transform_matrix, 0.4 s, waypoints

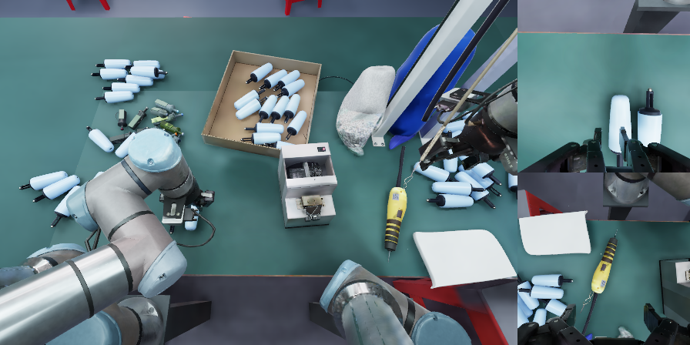R 340 -390 261, 0 1 -100, 0 100 1, 87. L 303 183 81, 0 1 -100, 0 100 1, 25. Camera 86 0 757, 43 1 -90, 1 -100 -1
right matrix: -1.000 -0.001 0.002 0.340 -0.001 1.000 0.006 -0.390 -0.002 0.006 -1.000 0.261; gripper: 0.087
left matrix: -1.000 -0.002 0.004 0.303 -0.002 1.000 0.006 0.183 -0.004 0.006 -1.000 0.081; gripper: 0.025

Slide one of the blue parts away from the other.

right matrix: -1.000 -0.001 0.002 0.339 0.000 1.000 0.006 -0.390 -0.002 0.006 -1.000 0.261
left matrix: -1.000 -0.002 0.003 0.259 -0.002 1.000 0.007 0.249 -0.003 0.007 -1.000 0.058
